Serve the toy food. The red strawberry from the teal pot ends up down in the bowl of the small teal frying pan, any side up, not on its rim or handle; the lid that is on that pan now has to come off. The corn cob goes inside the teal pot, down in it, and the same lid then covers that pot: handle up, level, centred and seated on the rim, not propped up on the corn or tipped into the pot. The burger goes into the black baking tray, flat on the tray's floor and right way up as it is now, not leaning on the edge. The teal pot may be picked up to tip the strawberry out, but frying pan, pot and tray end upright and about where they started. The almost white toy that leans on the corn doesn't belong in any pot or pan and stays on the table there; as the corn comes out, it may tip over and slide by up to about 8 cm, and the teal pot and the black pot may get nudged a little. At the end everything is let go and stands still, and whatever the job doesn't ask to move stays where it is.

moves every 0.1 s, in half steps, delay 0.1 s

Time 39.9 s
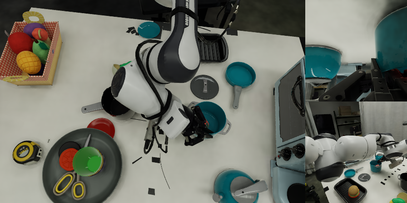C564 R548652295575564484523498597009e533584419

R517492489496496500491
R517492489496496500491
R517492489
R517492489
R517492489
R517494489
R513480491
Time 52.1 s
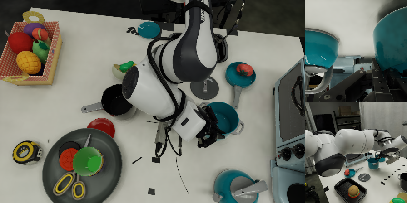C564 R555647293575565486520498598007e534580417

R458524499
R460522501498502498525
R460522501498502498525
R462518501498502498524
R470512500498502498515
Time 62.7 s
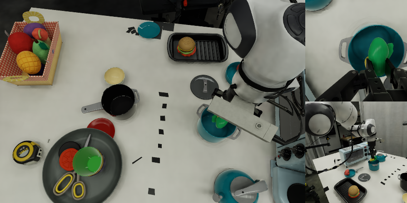C564 R555638306500600500415500553024e538540421

R500486500
R500486502
R502488502
R502488504
R502488504
R502488504
R500510504
R500532504
R500564502
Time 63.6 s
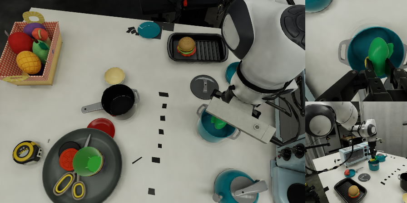C564 R555638306500600500415500553024e538541421

R500590500
R500594494
R503586490
R503560488
R501536486
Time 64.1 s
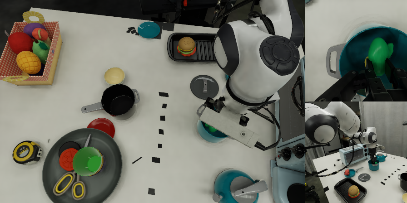C564 R554654308499600502415498552024e538548419

R501518486
R501510486
R501504488496498500514
R501500488496498500511
R501500490496498500511
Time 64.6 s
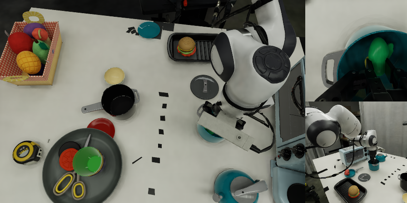C564 R555659307500600502415498552027e538551418

R501500490
R501500492
R501498492
R503498492
R503498492
R503498492
R501498492
R501498492
R500476494
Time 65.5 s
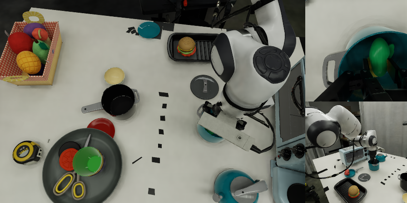C564 R555659307499600501415499552035e539551418

R500454498
R502424502
R503398510
R503386534
R504384558506494496500
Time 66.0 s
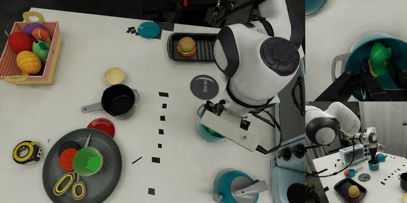C564 R554651303498600498415500552035e539548419

R503410596508484495500
R499436624508474497500
R497466648508470497500
R496484658506468496500
R498496668506466496500
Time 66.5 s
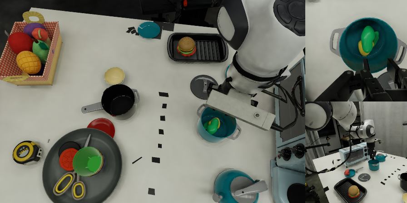C564 R553638313499600498409500543035e534533426

R497500672504464498500e479382599
R498514668504460500500e483398591
R498528664504458500500
R500546638504466500500
R498562612502474500500
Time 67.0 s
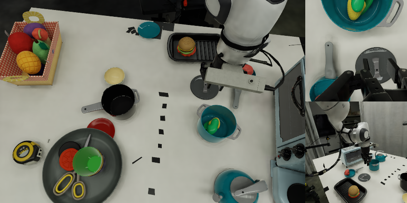C564 R552643336501600500402501521035e528520437

R498566578502482502500
R498566554500486502500
R500554534500488500500e476520496
R503544520500492500500e474524494
R505528514
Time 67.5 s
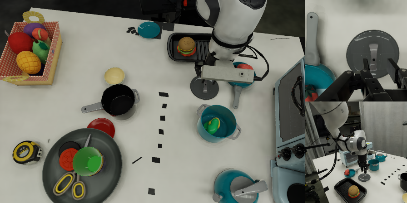C564 R551655347499600500401499510035e525520439

R505512508
R506500504
R504494504
R504494504
R504494504
R506494504
R506494504
R506494506
R506494506
R506494506
R506494506
R506494506
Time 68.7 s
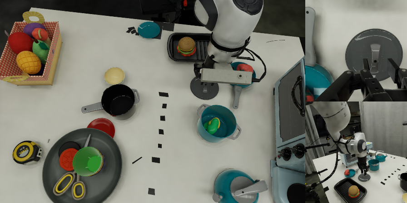C564 R551659347499600501400499508035e524522438

R506494506
R503496508
R501500510
R501502508
R502502506
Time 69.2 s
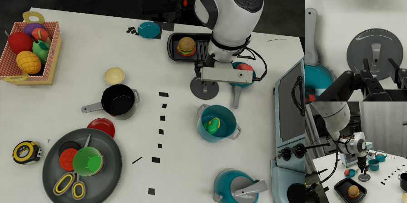C564 R552658348500600500400500509035e523522438

hold
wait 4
R500506498500496500500
R498510498
R498514498500494500500
R498518496500492500500
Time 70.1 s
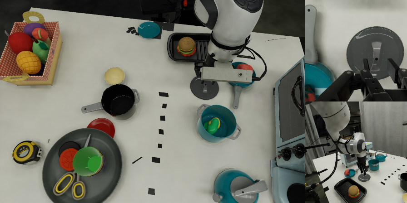C564 R552658348500600500400500509035e523522438

R496522496500490500500e482524493
R496522494500490498500e480526493
R497522492500492498500
R497522490500492498500
R497516488500492498500
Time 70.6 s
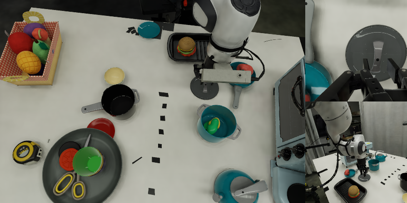C564 R552662349499600501400499505035e521525438

R497514486500494498500e482526493
R497514486e480526495
R497516488
R497518492
R497518492
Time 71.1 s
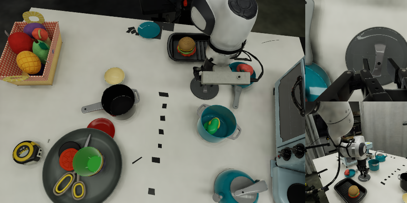C564 R552664349500600500400500502035e519527437

R497516492
R497516492
R497520492
R497518492e489526491
R497518492e489524491
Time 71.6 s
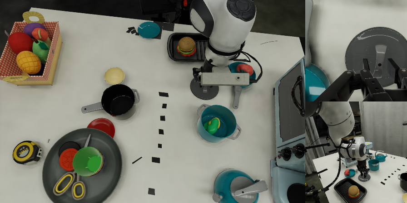C564 R552665349500600500400500502035e518528437

R496518494
R496518496
R496518498
R496518498
R496518498
R496518498
R496518498504500500464
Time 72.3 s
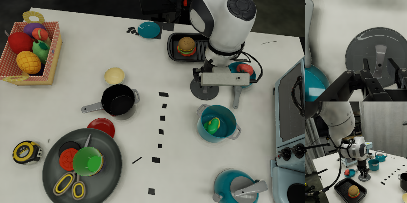C564 R552665348500600499400500502035e517529437

R496518498504500500464
R498520498504500500467
R500520500504500500477
R498522502504500500486
R498522502504500500489
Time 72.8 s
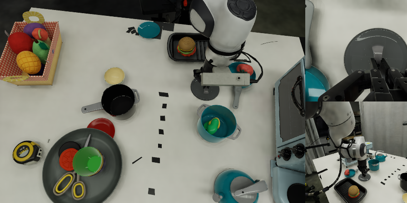C564 R552665347500600498400500502011e517529437

R498522502504500500489
R498522502504500500489
R498522502
R498522502
R498522502
R498522502
R498498502
R498476502
R498438502
R496404502
R493380491
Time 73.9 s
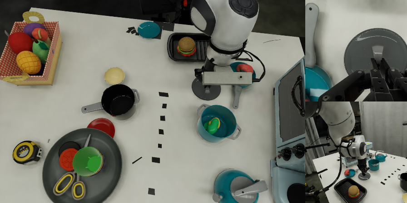C564 R553661346501600498400501502011e517528438

R491368483506498502490
R493382463508498505490e517466515
R496398442508496505490e517494493
R502430418506496500490
R507458400506496496490
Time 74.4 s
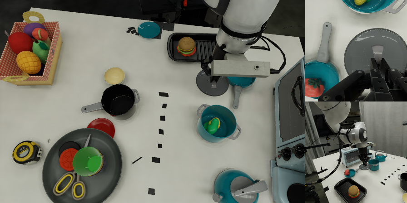C564 R552639339498600497400498503011e518523442

R512486385508496495490
R519506375509496493490
R519518377509496493490
R517522383508498495490
R513526403508498495490e550610421
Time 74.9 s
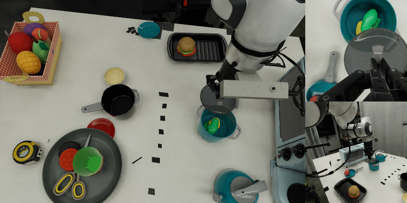C564 R552634319498600497400498503011e522532432

R512528419508496497490e549602433
R506538444508496497490
R506546466506496496490
R505544482506496496490
R505536490506494498490
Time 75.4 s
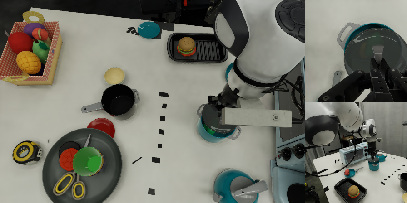C564 R554639308500600498400500505011e528545423

R504522494504494500490
R506510494504494500490e509526489
R506504494504492500490e509520491
R508504497504494500490
R506506500506496498490
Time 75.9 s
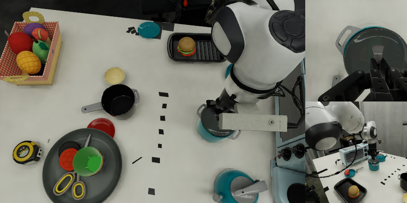C564 R553642306500600498400500504011e528548422

R504508504506496500490
R506506504506496500490
R506506504506494500490
R506506504506494500490
R506506502506494500490
R506506502506496500490
R508506503504496498490
R508506503504494498490
R508506503504494500490
R508506503504494500490
R508506505506494500490
R508506505506496498490
R508506505506496498490
R508506505506496498490
R508506505506494498490
R508506505506494498490
R508506503504496500490
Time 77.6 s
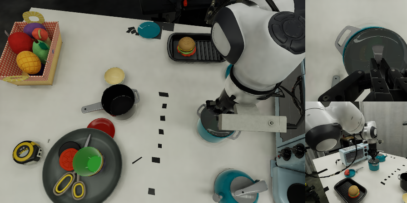C564 R553642306500600499400500504011e528549422

R508504501
R508504501
R508502501
R506506498
R506510498
R506514496
R508518497
R506518494
R506518494e507530490
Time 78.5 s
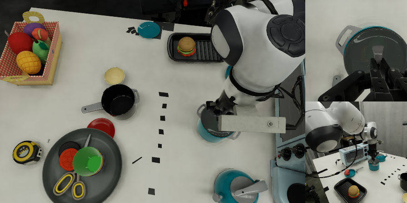C564 R554643307501600499400501504011e528550422

R505518492e505530490
R506518494
R506518498
R504516502
R504516504
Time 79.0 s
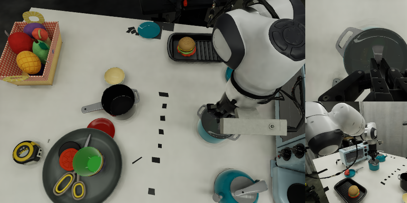C564 R554644305500600499400500503011e528553421

R504516504
R504516504
R504516504
R504516504
R504516504
R504516504
R504516504
R504516504
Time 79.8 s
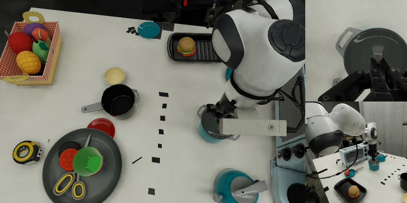C564 R554644305500600499400500503011e528553421

R504508506
R501502508
R501496510
R501490510
R501492510
R499492510e492500503
R499492508e492500503
R500492506
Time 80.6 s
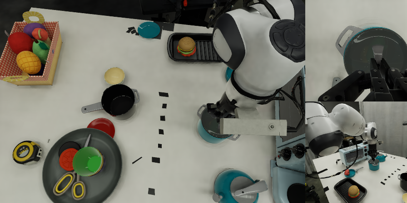C564 R554644306499600500400499502011e528553421

R502494504
R502494504
R502492504
R502492504
R502496502
R502500502
R502506502
R502508500
R502512500
R502516500
R502516500e494518498
R502516500e494518498
